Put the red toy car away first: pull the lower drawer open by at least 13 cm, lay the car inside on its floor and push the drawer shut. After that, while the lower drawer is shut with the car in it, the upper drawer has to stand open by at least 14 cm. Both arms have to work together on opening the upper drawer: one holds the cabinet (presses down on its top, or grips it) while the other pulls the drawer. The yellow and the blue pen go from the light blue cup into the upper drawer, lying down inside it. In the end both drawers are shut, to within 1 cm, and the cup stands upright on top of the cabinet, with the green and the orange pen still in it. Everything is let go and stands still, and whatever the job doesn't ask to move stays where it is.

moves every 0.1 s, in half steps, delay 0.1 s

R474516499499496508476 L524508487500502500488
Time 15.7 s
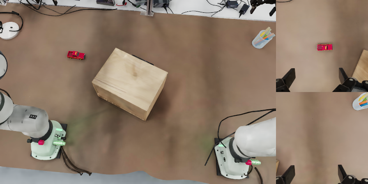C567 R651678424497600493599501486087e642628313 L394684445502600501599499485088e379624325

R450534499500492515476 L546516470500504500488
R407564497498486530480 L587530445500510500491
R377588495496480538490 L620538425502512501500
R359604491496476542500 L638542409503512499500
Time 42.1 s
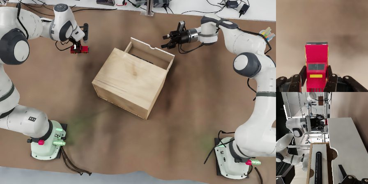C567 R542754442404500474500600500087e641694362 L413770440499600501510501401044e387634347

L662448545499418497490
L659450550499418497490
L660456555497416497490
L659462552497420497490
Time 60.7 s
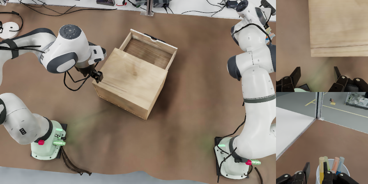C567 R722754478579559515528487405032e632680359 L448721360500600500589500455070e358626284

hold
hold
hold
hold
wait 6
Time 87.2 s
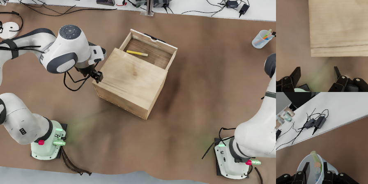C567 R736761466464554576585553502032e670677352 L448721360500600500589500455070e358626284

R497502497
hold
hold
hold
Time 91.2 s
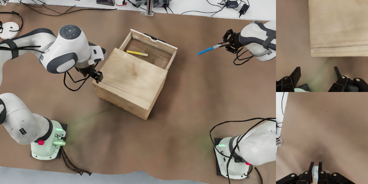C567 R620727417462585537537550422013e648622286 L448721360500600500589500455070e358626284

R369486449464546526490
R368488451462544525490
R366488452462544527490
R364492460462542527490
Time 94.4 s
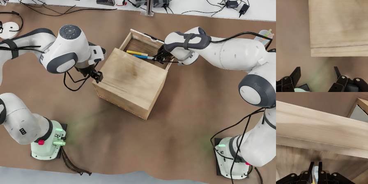C567 R530756413444582512479500402013e611637319 L448721360500600500589500455070e358626284

R500494491
R501496492
R503494493
R505494494
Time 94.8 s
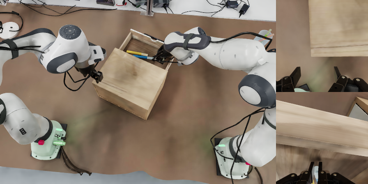C567 R530756412444582512479500402013e610637319 L448721360500600500589500455070e358626284

R504494495
R506496496
R506498496
R507500494
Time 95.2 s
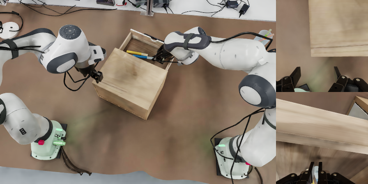C567 R530755412444582512479499402013e611637319 L448721360500600500589500455070e358626284

R507502494
R507502494
R504502495
R503500497
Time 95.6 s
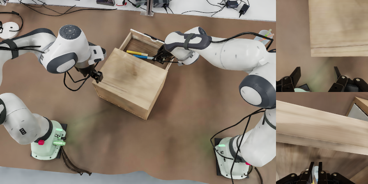C567 R530755412444582511479499402013e611636319 L448721360500600500589500455070e358626284

hold
hold
hold
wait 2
R499500502500500500519
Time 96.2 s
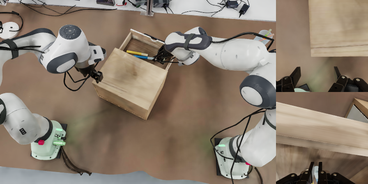C567 R531755412444582511479499402013e611636318 L448721360500600500589500455070e358626284

R499500502500500500519
R501478503500500500519
R500458504502500501510
R502424510503496499500
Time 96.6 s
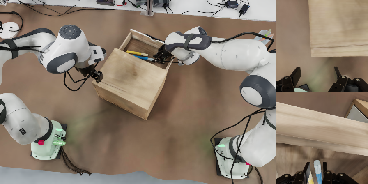C567 R531755412444582511479500402031e612636318 L448721360500600500589500455070e358626284

R504400515503492499500
R510404531504478491500
R515420549506466487500
R519450574510450478500
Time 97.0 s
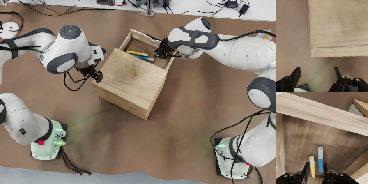C567 R533742414446584509486502401032e615633315 L448721360500600500589500455070e358626284

R523476594514440474500
R521496613516430470500
R517512626517424468500
R514520634518420466500
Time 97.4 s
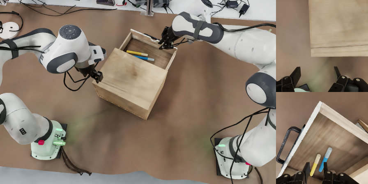C567 R539734422458591500515507401032e615635319 L448721360500600500589500455070e358626284

R512524639519418467500
R509526636519418469500
R507528630516420470500
R503542615515424472500
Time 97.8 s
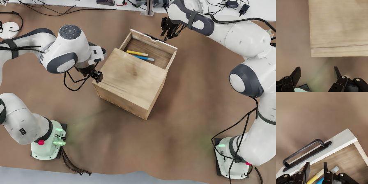C567 R545734437476597495552509415032e610646331 L448721360500600500589500455070e358626284

R499556605514428474500
R491584582513436477500
R487606562511442481500
R483620538508450486500
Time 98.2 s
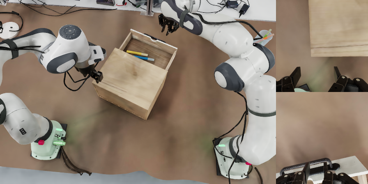C567 R548739448493600497577503436032e605661341 L448721360500600500589500455070e358626284

R478622519508456488500
R467592496507468494500
R460562477505478498500
R453536448504484502500
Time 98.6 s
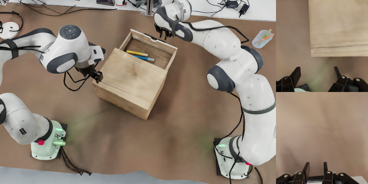C567 R546753449501600499586498450032e601668344 L448721360500600500589500455070e358626284

R452520428503488503500
R450512407501490503500
R449508389498494504500
R447508379
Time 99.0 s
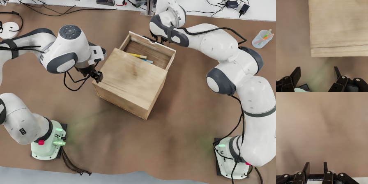C567 R540755442502600500589499454032e598664339 L448721360500600500589500455070e358626284

R449510376
R449510376
R449510376
R456510390
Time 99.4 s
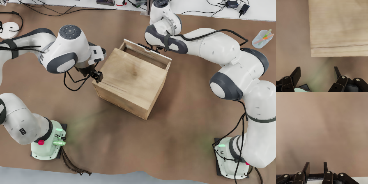C567 R532755427502600500589498454032e596655331 L448721360500600500589500455070e358626284

R461510401
R470510425
R477510444
R480510456
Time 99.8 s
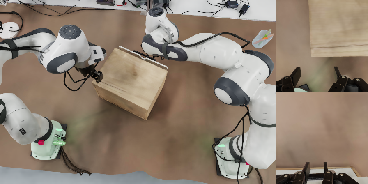C567 R527755415502600500589498454032e596650325 L448721360500600500589500455070e358626284

R482510463
R479510464
R477508463
R475508462
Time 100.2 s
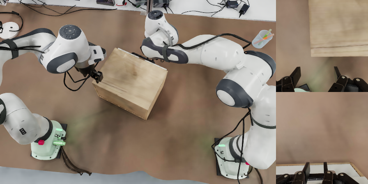C567 R526755411502600500589498454032e597648323 L448721360500600500589500455070e358626284

R473508462
R476508470
R481508478
R483508484
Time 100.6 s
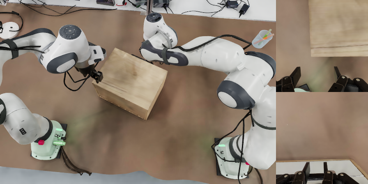C567 R524755407502600500589498454032e597646322 L448721360500600500589500455070e358626284

R483508484
R483508484
R483508484
R483508484
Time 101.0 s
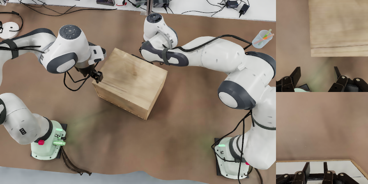C567 R524755407502600501589498454032e597646321 L448721360500600500589500455070e358626284

R483508484
R483508484
R483508484
R495500502
R503492521
R523480552
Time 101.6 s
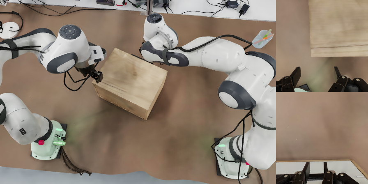C567 R524755408502600501589499454032e597646322 L448721360500600500589500455070e358626284

R541468584
R572462598497504503500
R595464600497510503500
R628476582497520503500
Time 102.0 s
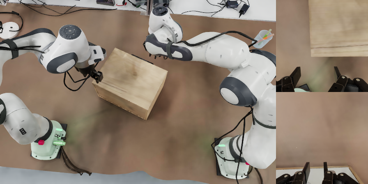C567 R532751417501600501587500451032e600646324 L448721360500600500589500455070e358626284

R650484561497528503500
R665486542497534503500
R676486529498538504500
R676486523499540506500
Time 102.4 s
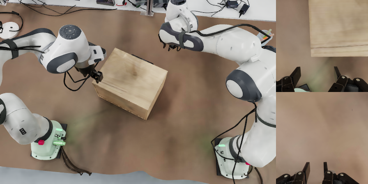C567 R555749428502600501579499439032e607643326 L448721360500600500589500455070e358626284

R676486523501542507500
R675486525501542507500
R675486526502544505500
R671486529502544505500
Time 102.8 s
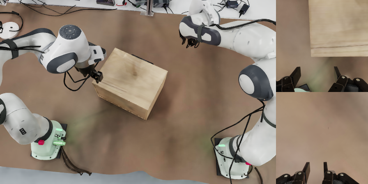C567 R583747432503600500564499423032e616638324 L448721360500600500589500455070e358626284

R670488533504544506500
R669488535504542506500
R670486537504542506500
R671486540504542506500
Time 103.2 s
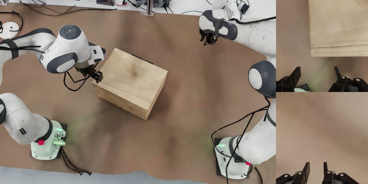C567 R611745436502600500546499411032e624635324 L448721360500600500589500455070e358626284

R669486544505544504500
R669486544505544504500
R669484548505544504500
R670484555505542504500
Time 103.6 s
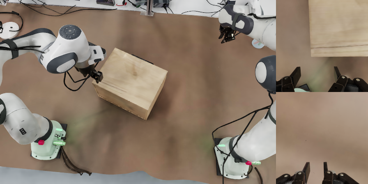C567 R638744439502600501524500403032e630635325 L448721360500600500589500455070e358626284

R674486561503542503500
R675490564502542501500
R676494567500542500500
R676496571500542500500
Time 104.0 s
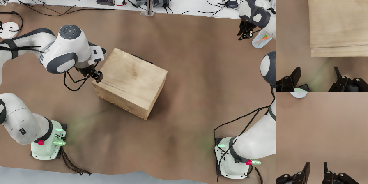C567 R665740442500600503502503400032e637637329 L448721360500600500589500455070e358626284

R678496572500540500500
R674504572500538500500
R669512572498536499500
R661544571498534499500
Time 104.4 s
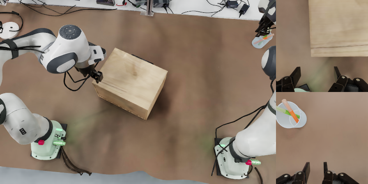C567 R692739447501600504479504402032e644644337 L448721360500600500589500455070e358626284

R657574571498532499500
R630596566498526499500
R606604561498520499500
R561580554499510502500
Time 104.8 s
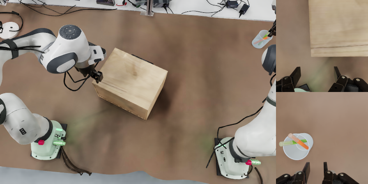C567 R713744451502600503463504407032e653655346 L448721360500600500589500455070e358626284

R525550546
R502522540
R491506533
R489502528501496503500
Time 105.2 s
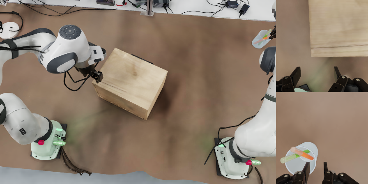C567 R722753454503600502457503410032e658665351 L448721360500600500589500455070e358626284

R492506523501496503500
R496510523
R499506522
R501496518
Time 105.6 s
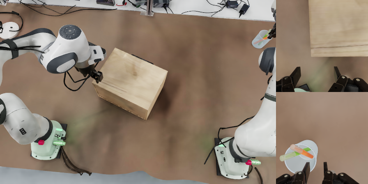C567 R721755456501600502458502409032e659667352 L448721360500600500589500455070e358626284

R501488513
R499486506
R499490502
R499496497
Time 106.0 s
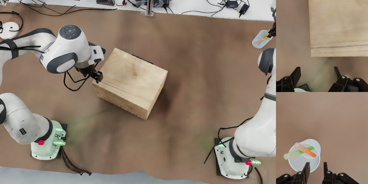C567 R721754458502600503459503409032e660670353 L448721360500600500589500455070e358626284

R498500495
R498500495
R498500495
R498500495
R498500495
R498500495
R498500495
R498500495
R497500497
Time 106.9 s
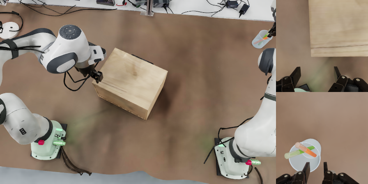C567 R721754458502600503459503409032e660670353 L448721360500600500589500455070e358626284

R497498497
R498496499
R498496499
R497496501
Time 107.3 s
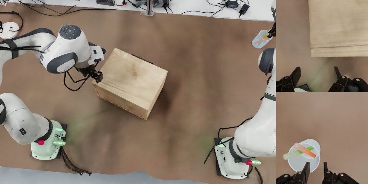C567 R721754458502600503459503409032e660669353 L448721360500600500589500455070e358626284

hold
hold
hold
hold
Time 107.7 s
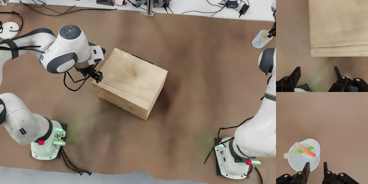C567 R721754457502600503459503409032e659669352 L448721360500600500589500455070e358626284

hold
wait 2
R504514500
R504528500
R504550500
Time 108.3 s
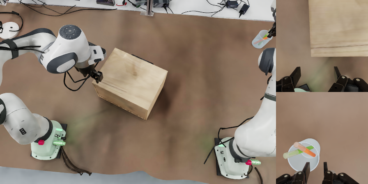C567 R721754457502600503459503409032e659669352 L448721360500600500589500455070e358626284

R503566499
R504572502
R506572505
R507570510
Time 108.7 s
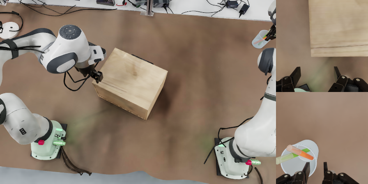C567 R721761456501600503459503409032e659669353 L448721360500600500589500455070e358626284

R508566512
R508550512
R508532510
R508518510
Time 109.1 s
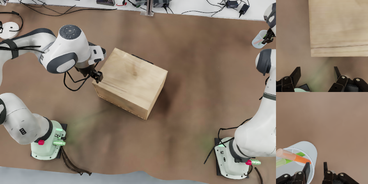C567 R720770456501600502459503409032e659672354 L448721360500600500589500455070e358626284

R508510510
R508508510
R508508510
R509508509
R509508509
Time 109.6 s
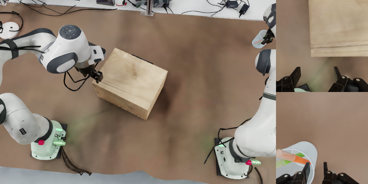C567 R720771456501600503459503409032e659673354 L448721360500600500589500455070e358626284

R507506508
R506502507
R504500506
hold
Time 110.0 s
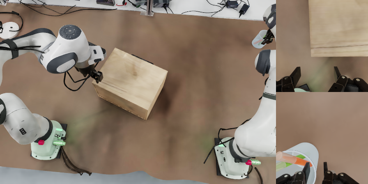C567 R721772457502600503459504409032e660675355 L448721360500600500589500455070e358626284

hold
hold
R497498497
R496498494
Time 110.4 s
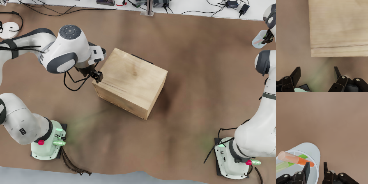C567 R722772458502600503459504409032e660675355 L448721360500600500589500455070e358626284

R496500494
R496500494
R496500494
R497498497
R497498497
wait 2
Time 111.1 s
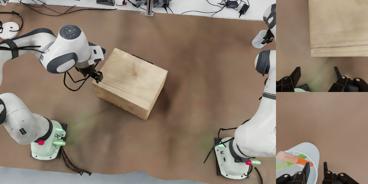C567 R722772458502600503459504409032e660675355 L448721360500600500589500455070e358626284

hold
R499498497499500502468
R499496497499500502468
R500496500500500500471
R500496500500500500481
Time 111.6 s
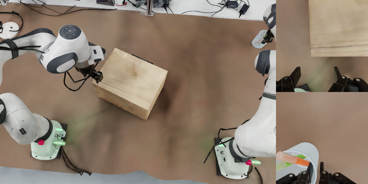C567 R721772457502600503459503409019e660675355 L448721360500600500589500455070e358626284

R499496502500500500491
R500496500500500500492
R500482500500500500492
R500468500500500500492
R491446496
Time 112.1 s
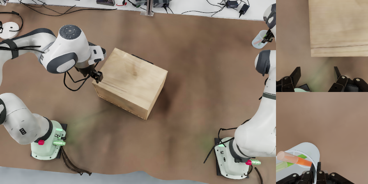C567 R721772457501600503459503409008e660675355 L448721360500600500589500455070e358626284

R481428489500498500492
R448424470500494500492
R416428449499490497492
R383438425497486497492
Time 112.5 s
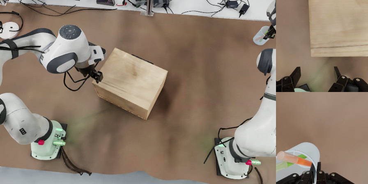C567 R718762458500600504460504408008e658669353 L448721360500600500589500455070e358626284

R361446410497484497492
R352450400497484497492
R352452391499484497492
R355452388500484496492
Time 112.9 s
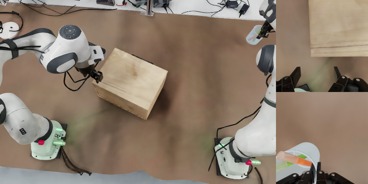C567 R698753451499600503467502406008e647653345 L448721360500600500589500455070e358626284

R359450390502486496492
R360450393503486497492
R361448395503486497492
R364448399504486495492
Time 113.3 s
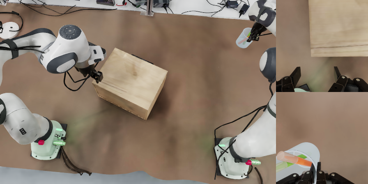C567 R676746439499600501475501403008e639639331 L448721360500600500589500455070e358626284

R366446404506488496492
R366446408508488497492
R365446410507488499492
R366446413507486499492
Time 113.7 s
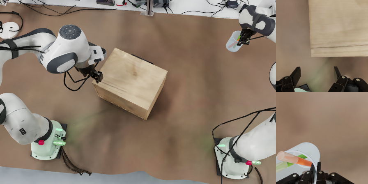C567 R655739427500600500483500401008e637629315 L448721360500600500589500455070e358626284

R365446415507486499492
R367446416507488499492
R367444416505488498492
R369444416505488498492
